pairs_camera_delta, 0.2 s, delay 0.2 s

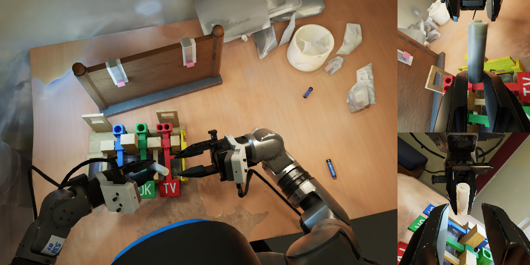R -31 60 554, -96 23 -17, -17 -94 -31, 30. L -91 67 575, 78 -33 53, 18 93 31, 13. Camera 687, 0 -34 -94

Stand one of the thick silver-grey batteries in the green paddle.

R: position x=-17 y=+5 z=-3 rotation rx=+0.3 ry=+0.3 rz=-0.8 grip=+1 | L: rotation rx=+0.0 ry=+0.0 rz=-0.1 grip=-13
